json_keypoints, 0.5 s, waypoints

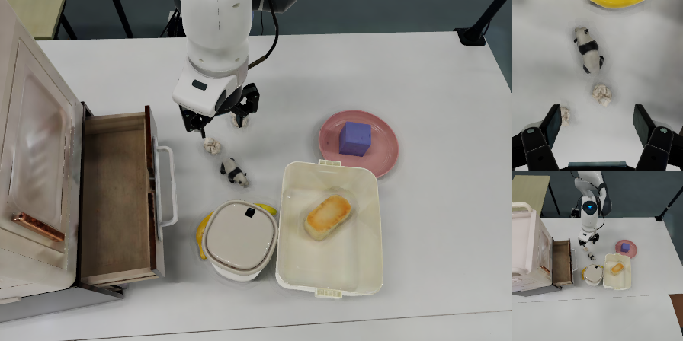R 655 38 169, -3 -5 -100, 37 -93 3, 74. Camera 1023 96 746, -43 2 -90, -1 100 3
{"arm": {"points": [658.2, 43.9, 288.4, 637.6, 82.1, 166.9, 672.2, -5.6, 170.1]}}

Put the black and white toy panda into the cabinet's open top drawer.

{"arm": {"points": [684.6, 64.6, 170.6, 654.1, 100.6, 50.6, 715.2, 28.7, 50.6]}}
